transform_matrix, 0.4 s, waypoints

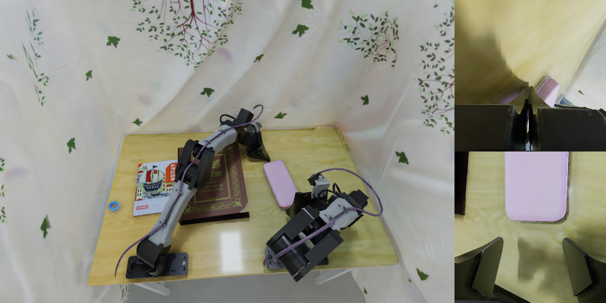R 148 -265 45, 64 40 -66, 20 -91 -35, 80. L 397 -196 10, -10 -76 -65, -3 -65 76, 0. Camera -169 -17 908, 56 -1 -83, -6 -100 -3
right matrix: 0.745 0.203 0.635 0.148 -0.089 -0.914 0.396 -0.265 0.661 -0.351 -0.663 0.045; gripper: 0.080
left matrix: 0.995 -0.027 -0.099 0.397 -0.093 -0.648 -0.756 -0.196 -0.044 0.761 -0.647 0.010; gripper: 0.000

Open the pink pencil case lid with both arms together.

right matrix: 0.676 0.211 0.706 0.154 0.131 -0.977 0.166 -0.264 0.725 -0.020 -0.689 0.032
left matrix: 0.995 -0.022 -0.095 0.392 -0.085 -0.657 -0.749 -0.195 -0.046 0.753 -0.656 0.010
